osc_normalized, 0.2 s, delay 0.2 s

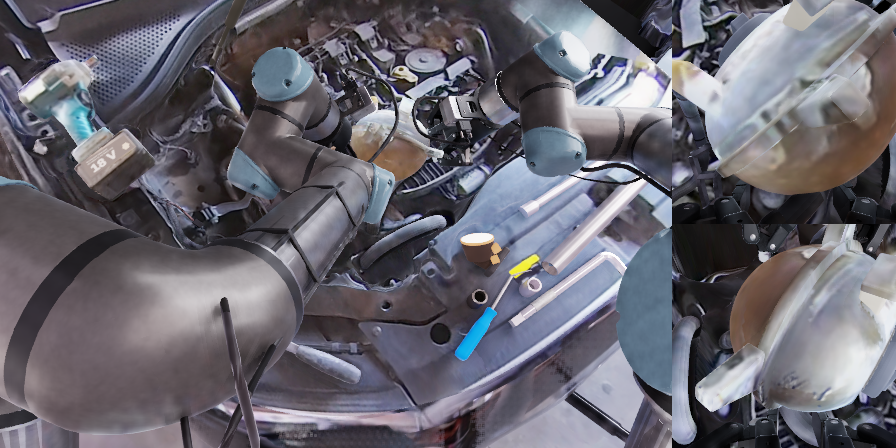R 710 -68 12, 6 46 -89, 95 24 19, 32. L 686 76 9, 12 -36 -93, -93 -36 2, 71. Camera 218 113 793, 39 -1 -92, 1 -100 1

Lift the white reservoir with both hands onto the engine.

[0.026, -0.019, -0.022, -0.005, 0.027, 0.011, 0.28, 0.017, -0.021, -0.019, -0.005, 0.028, 0.015, -0.61]
